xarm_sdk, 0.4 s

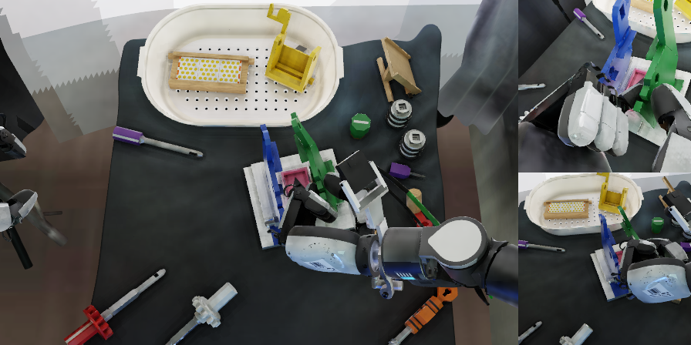R 431 -29 86, 84 9 -54, 32 -88 35, 8, tips 17 90 77, 17 58 81, 20 76 14, 36 76 4, 53 77 -6. L 382 339 185, 42 -83 -37, 90 33 28, 39, tips 43 -102 62, 39 -38 65, 22 -65 6, 36 -66 -10, 51 -64 -22. Camera 148 15 843, 36 5 -93, 8 -100 -2
right.set_servo_cartesian([431.5, -29.1, 85.7, 147.4, -49.9, 45.7])
right.set_gripper_position(71)
right.move_thumb(16.7, 90.5, 77.1)
right.move_index(16.8, 57.7, 80.8)
right.move_middle(20.0, 76.1, 13.7)
right.move_ring(35.9, 76.3, 4.1)
right.move_little(52.8, 76.7, -5.9)
left.set_servo_cartesian([382.4, 339.2, 184.8, 143.5, 62.3, 76.8])
left.set_gripper_position(350)
left.move_thumb(42.7, -102.4, 62.2)
left.move_index(38.7, -38.4, 65.4)
left.move_middle(22.1, -65.3, 5.9)
left.move_ring(36.0, -66.0, -10.0)
left.move_little(51.0, -64.3, -22.3)

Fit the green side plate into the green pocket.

right.set_servo_cartesian([433.6, -29.4, 77.0, 148.0, -49.7, 45.1])
right.set_gripper_position(0)
right.move_thumb(16.7, 90.5, 77.2)
left.set_servo_cartesian([382.6, 339.3, 184.7, 143.4, 62.3, 76.9])
left.set_gripper_position(407)
left.move_thumb(42.8, -101.8, 62.1)
left.move_index(38.7, -39.0, 65.3)
